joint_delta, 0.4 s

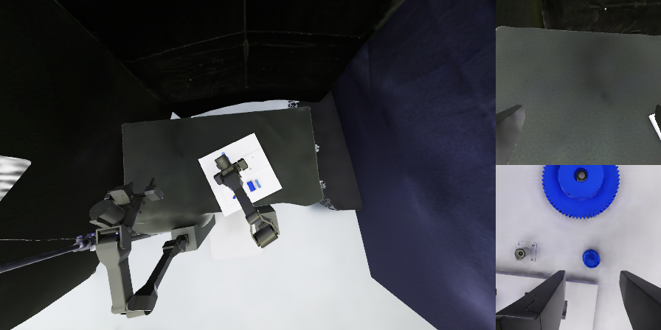R joints 23 106 74 -44 0 0, 361 -100 61, 24 10 -97, 38 -93 0, 34. L joints 0 70 74 -44 -1 0, 354 251 290, 78 1 -63, 1 -100 -1, 86. Camera 295 -185 918, 9 -2 -100, -17 -98 0

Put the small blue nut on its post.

R500510494514501499499
